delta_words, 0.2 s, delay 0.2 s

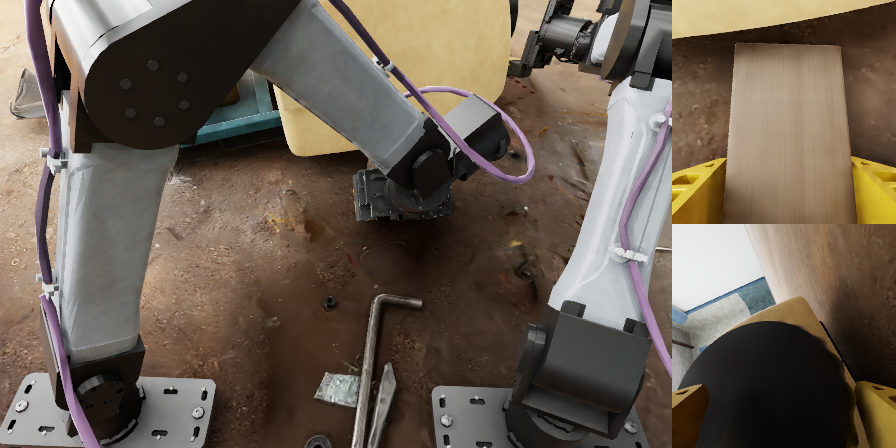R 273 374 747, -66 16 73, -16 92 -35, 93. L 88 480 458, 0 77 64, 100 -6 6, 71. Camera 498, 0 76 65, 100 0 0

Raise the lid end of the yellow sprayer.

R left 6 up 26 away 8 tipaway 9 tipright 4 L right 13 down 2 away 1 cw 3 tipright 1 open 22
